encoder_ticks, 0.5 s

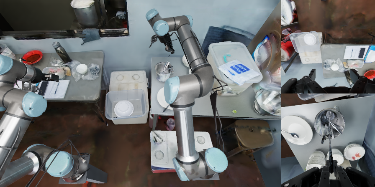R joints 101 -46 36 -67 -120 114, 715 -262 303, -9 -52 -85, 99 -17 0, 13. L joints 72 -125 112 -104 -81 -15, 382 461 424, 48 2 -88, 1 100 3, 88. Camera -133 -27 1054, 55 0 -84, -2 -100 -2
3193,1524,2454,1283,686,3347,13,2871,622,3320,870,1130,1880,88

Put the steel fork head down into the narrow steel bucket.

3210,1570,2447,1292,666,3410,0,2871,622,3320,870,1130,1880,88
